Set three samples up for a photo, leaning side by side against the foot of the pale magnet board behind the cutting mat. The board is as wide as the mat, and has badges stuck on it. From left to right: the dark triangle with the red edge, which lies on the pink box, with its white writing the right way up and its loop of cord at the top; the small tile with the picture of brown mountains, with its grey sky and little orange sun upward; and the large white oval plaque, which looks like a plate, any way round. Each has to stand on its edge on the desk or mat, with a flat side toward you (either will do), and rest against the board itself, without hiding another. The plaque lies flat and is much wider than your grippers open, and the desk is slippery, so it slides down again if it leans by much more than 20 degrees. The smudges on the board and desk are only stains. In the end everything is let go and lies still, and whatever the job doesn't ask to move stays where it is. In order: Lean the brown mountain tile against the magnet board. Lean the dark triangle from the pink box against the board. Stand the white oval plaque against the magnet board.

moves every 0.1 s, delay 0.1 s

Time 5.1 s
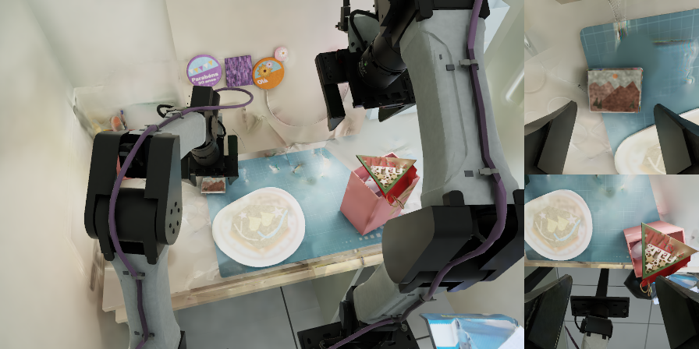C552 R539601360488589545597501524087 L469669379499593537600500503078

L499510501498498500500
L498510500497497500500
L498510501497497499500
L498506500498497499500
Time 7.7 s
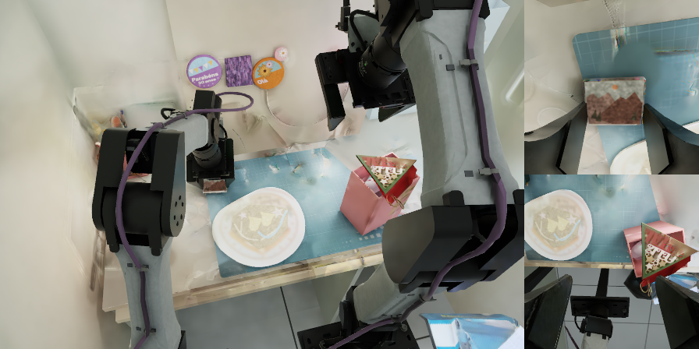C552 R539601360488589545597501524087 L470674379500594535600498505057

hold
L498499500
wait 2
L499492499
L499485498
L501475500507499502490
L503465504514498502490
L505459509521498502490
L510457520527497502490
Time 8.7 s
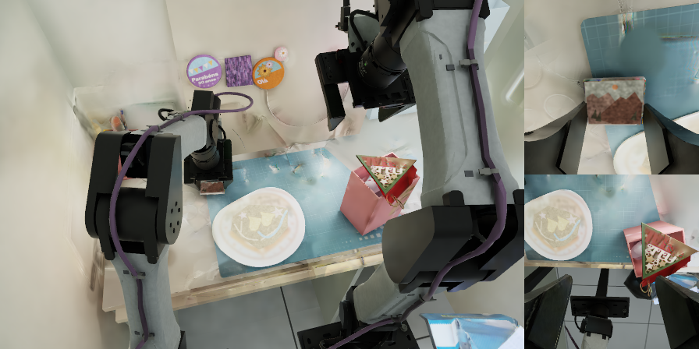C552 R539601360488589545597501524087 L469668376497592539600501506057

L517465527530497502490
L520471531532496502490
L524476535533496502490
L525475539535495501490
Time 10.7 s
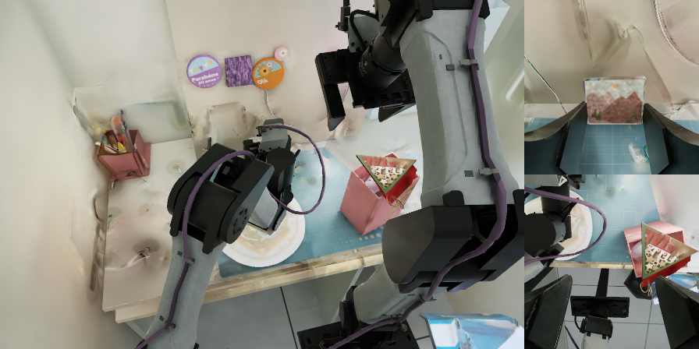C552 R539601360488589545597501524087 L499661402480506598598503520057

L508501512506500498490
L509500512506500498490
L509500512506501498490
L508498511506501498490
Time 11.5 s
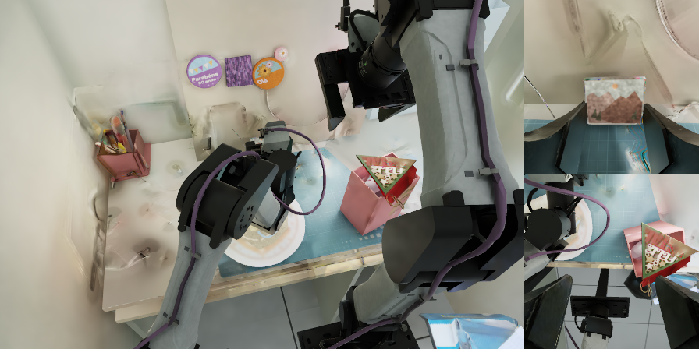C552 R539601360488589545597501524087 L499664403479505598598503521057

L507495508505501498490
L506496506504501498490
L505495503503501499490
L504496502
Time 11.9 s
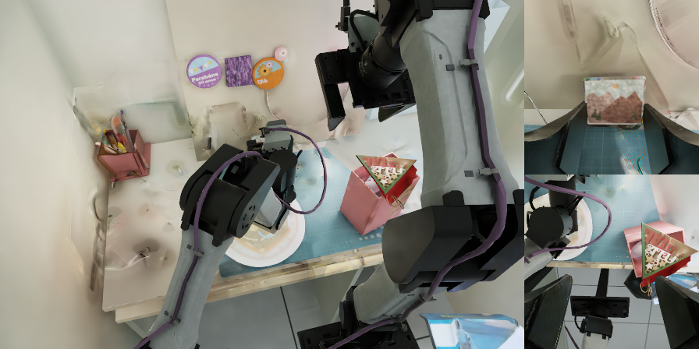C552 R539601360488589545597501524087 L500663405479502598598501521057

L503499501
hold
hold
hold
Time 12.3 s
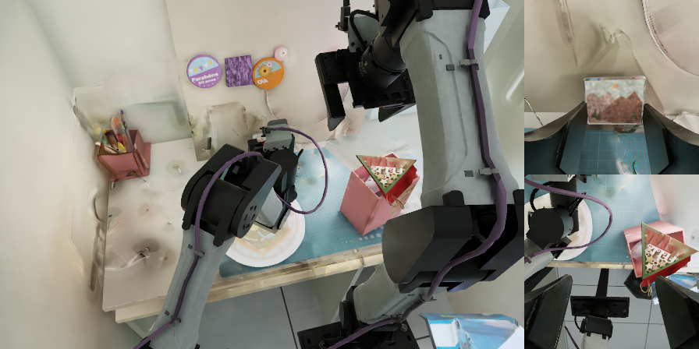C552 R539601360488589545597501524087 L501663406479501598598501521057

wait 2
L499504502
L499507505500499500490
L499507504
L498507505
L497505505
L498503506501498499490
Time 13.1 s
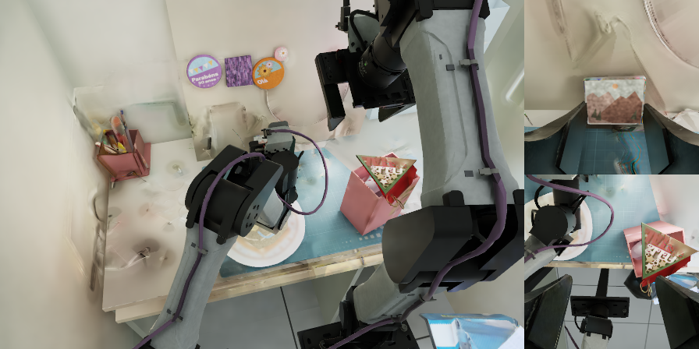C552 R539601360488589545597501524087 L502666407479501598598501520057

L497505504
L497506503500498500490
L495507502
L495504502
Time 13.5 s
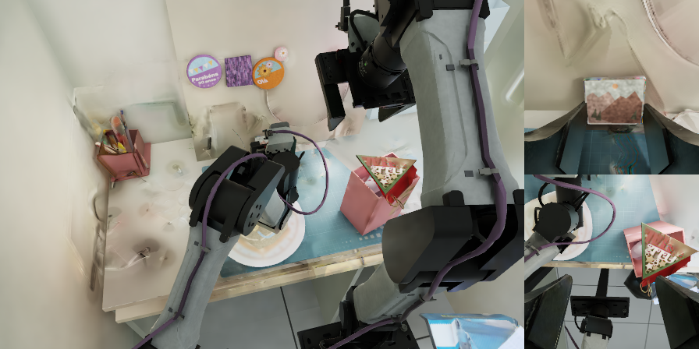C552 R539601360488589545597501524087 L502668408479502598598501521057

L495501501
L495500501
L495500501
L495500501
L496500501
L497500500
L498500500
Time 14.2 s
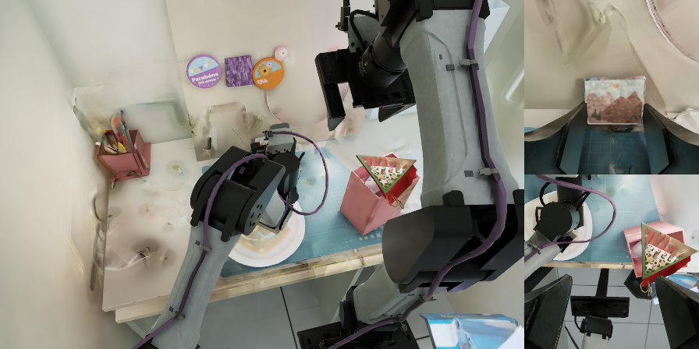C552 R539601360488589545597501524087 L502668408479501598598501521057

hold
L499499499499500500518
L500498498499500500518
L501497495499500500517
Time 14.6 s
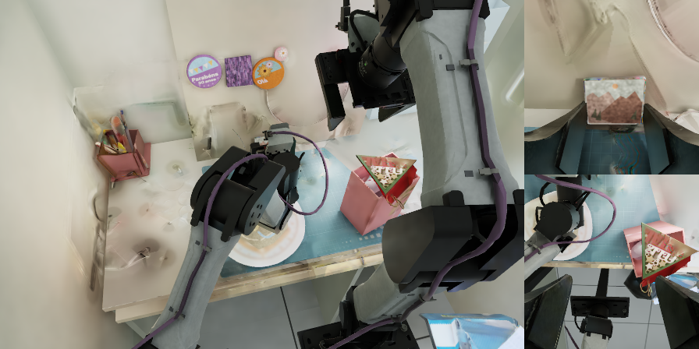C552 R539601360488589545597501524087 L502668408478501598598501522072

L501495492
L503489484499501499500
L504483476
L511474478497505493500
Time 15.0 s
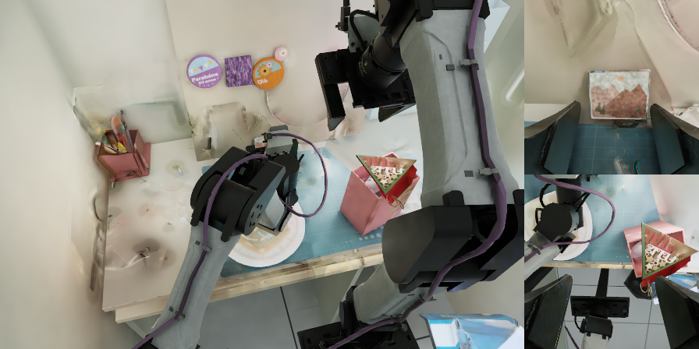C552 R539601360488589545597501524087 L501670405478503597597503522073

L517466484495509487500
L519465491493512481500
L521472493490514479500
L523484492486516478500
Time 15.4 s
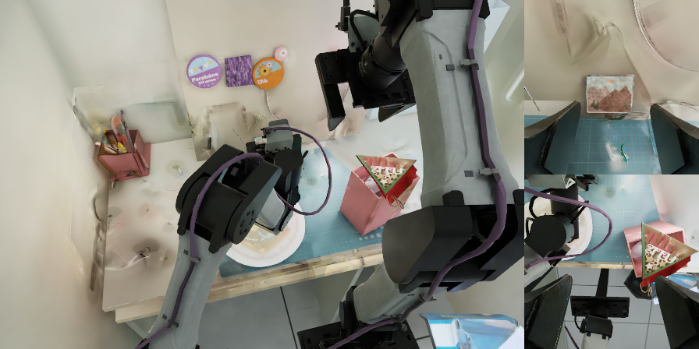C552 R539601360488589545597501524087 L506658402486507599598489515073

L521492490483518479500
L519494489482518479500
L519490488483518478500
L522487487484518477500
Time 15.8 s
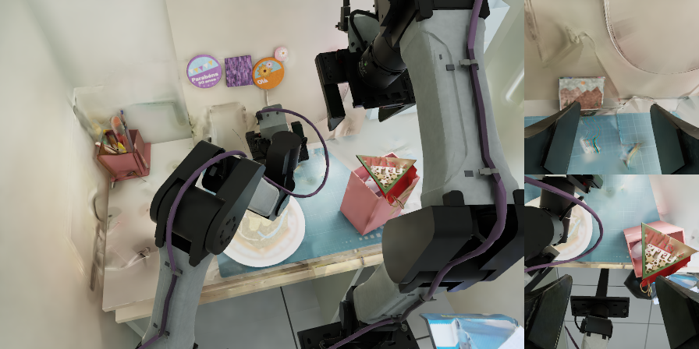C552 R539601360488589545597501524087 L511656402503520598596472503073

L524483486484518476500
L525479486485518475500
L525474486486517475500
L526472484487517475500
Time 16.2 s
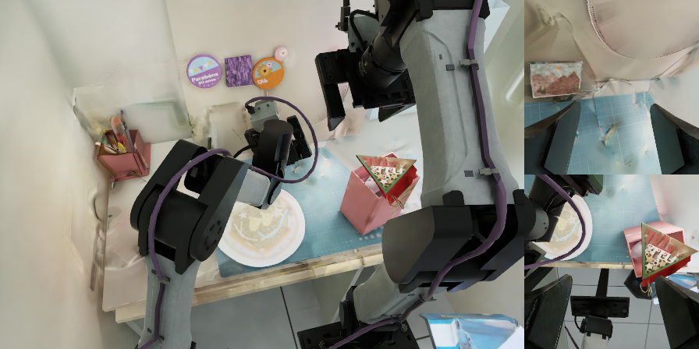C552 R539601360488589545597501524087 L517655399522531592588453495073

L526471482487518475500
L526471480487518475493
L525469479487518474493
L524468478487517474492
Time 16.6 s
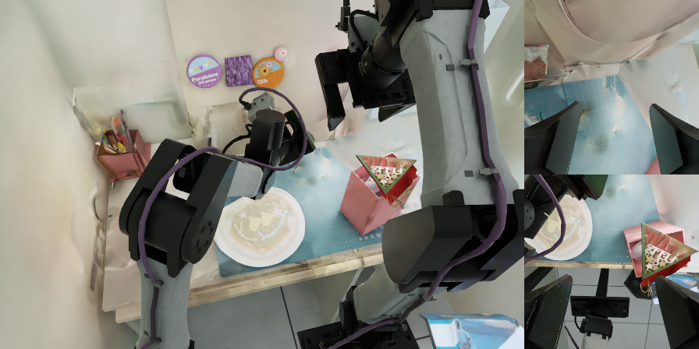C552 R539601360488589545597501524087 L523653396541536584575435491067

L525466476487517474500
L525465475488517474493
L525464473488518474495
L524464472488518474492
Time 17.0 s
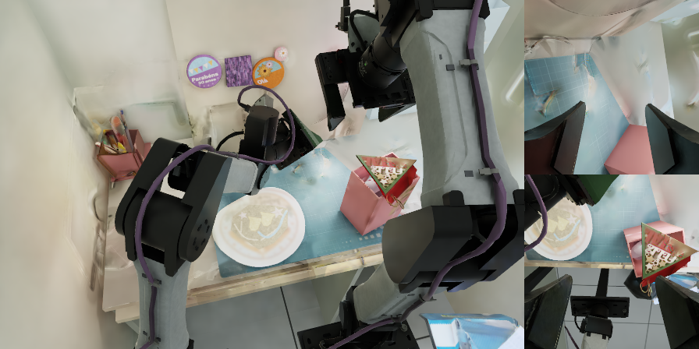C552 R539601360488589545597501524087 L530651391559535572558419491060

L523464472489518474495
L523464472489517474491
L522466472490517473494
L520471473490517475491
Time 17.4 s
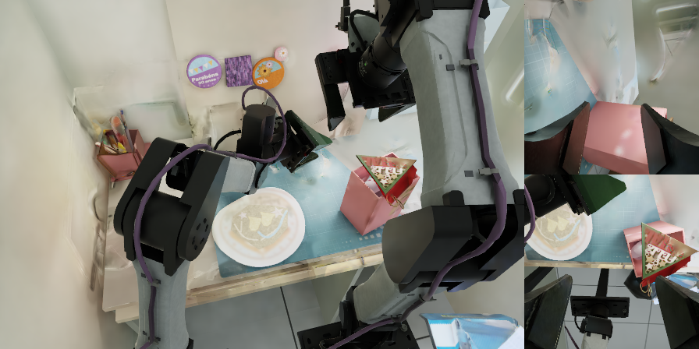C552 R539601360488589545597501524087 L536644385575527560538408494050

L517478474490516478495
L514488476490514482500
L509494480491511487500
L507495481492510489495
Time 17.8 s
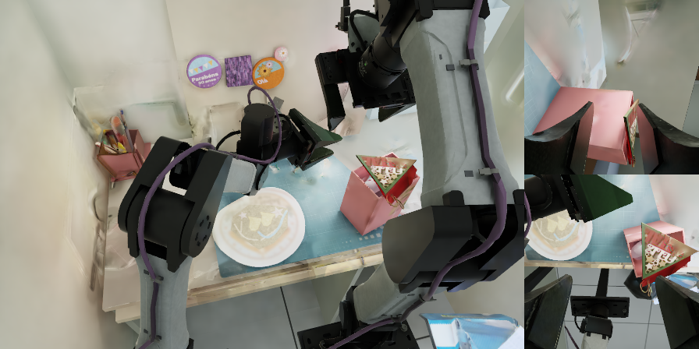C552 R539601360488589545597501524087 L541639381585516550520402497045

L507496481493509491495
L507498481492509491500
L507500481492509491500
L507501481492509491500
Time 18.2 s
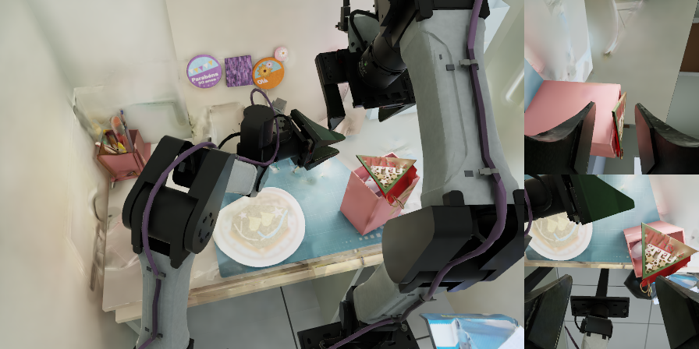C552 R539601360488589545597501524087 L542636379589510545512401499041

L506502482492508492500
L504501484494507495500
L503501485495506497500
L503502486496505498500
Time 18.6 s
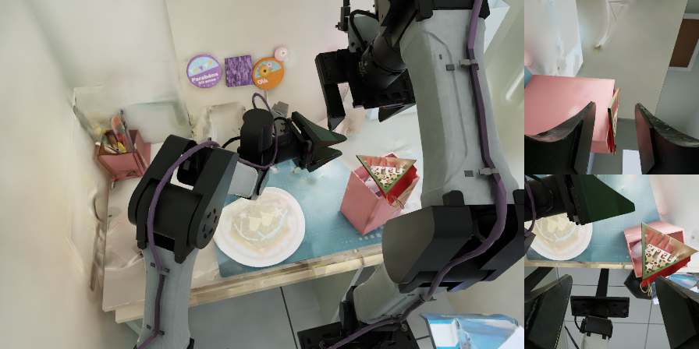C552 R539601360488589545597501524087 L543636378590506542506400502041

L502504487496505499500
L502505487496504499500
L502506487495504500500
L502504490496504500500
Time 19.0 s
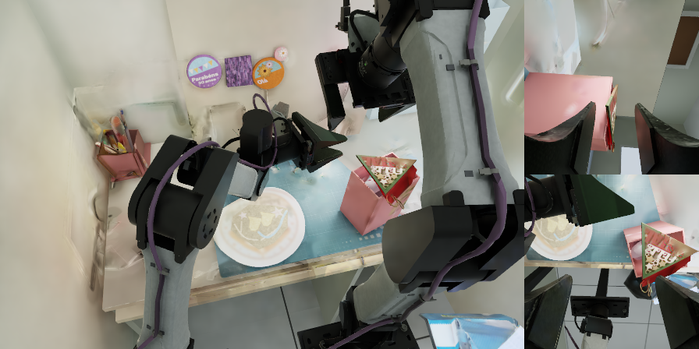C552 R539601360488589545597501524087 L543637376591506541505400504041

L502500493498503500500
L501499496
hold
hold
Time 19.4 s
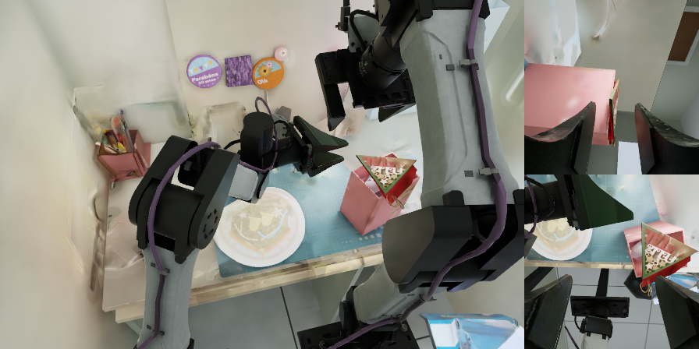C552 R539601360488589545597501524087 L544637375592507538505400505041

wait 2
L510500499499501496500
L519501498499503492500
L519501499500503492500
L519501502502502491500
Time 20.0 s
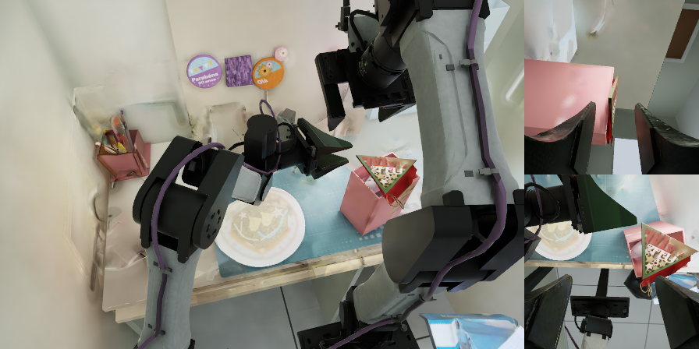C552 R539601360488589545597501524087 L548639372594505535502400509041

L516493506504501490500
L515488508506500490500
L514488507506500491500
L510490507505499492500
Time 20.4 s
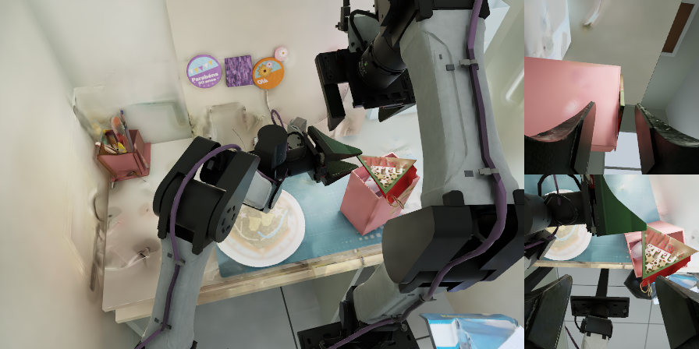C552 R539601360488589545597501524087 L553640371595499531496401510041

L508491508505499494489
L508492507505499495489
L509493506505499496493
L510494505505499497500
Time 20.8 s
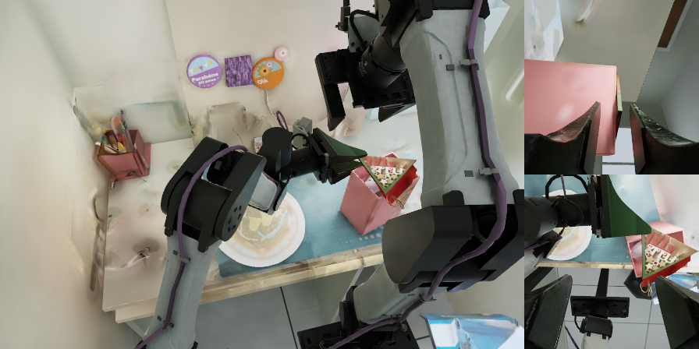C552 R539601360488589545597501524087 L555639370595496530493401509031

L508496506504499497500
L505496508504498498500
L503497508504498498500
L502497508503498498500
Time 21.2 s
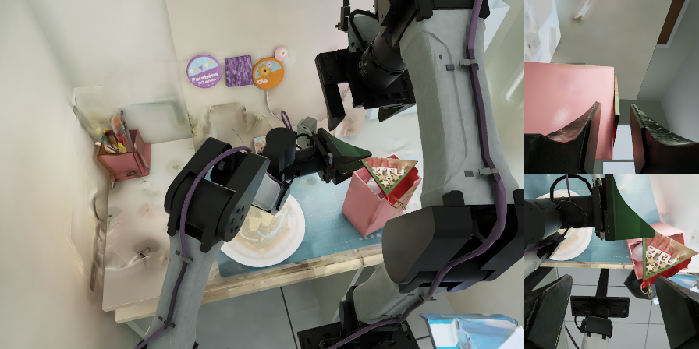C552 R539601360488589545597501524087 L557638370596495529492401508031

L502497508503498498500
L502497509504498498500
L502498507503498498500
L501498505502498499500
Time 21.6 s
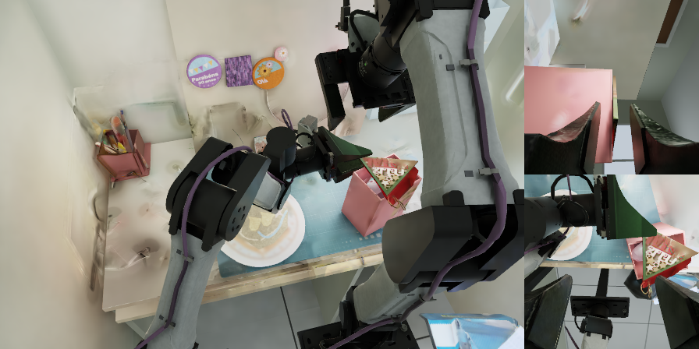C552 R539601360488589545597501524087 L557638371596493529491401506031

L500499503
L500498502
hold
hold
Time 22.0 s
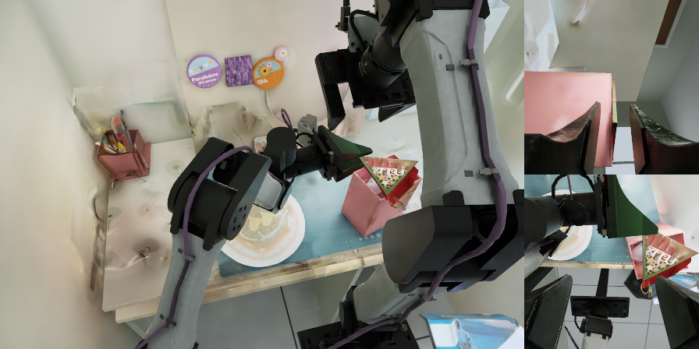C552 R539601360488589545597501524087 L557638371595493530491401505031

hold
hold
L500500500500500500469
L500500500500500500469
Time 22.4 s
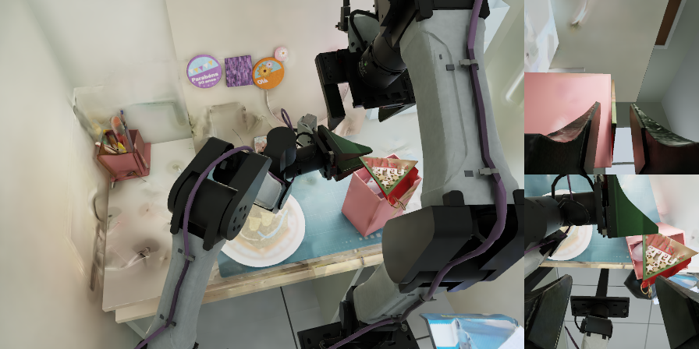C552 R539601360488589545597501524087 L557638372595493530491401505015

L500500500500500500485
hold
hold
hold
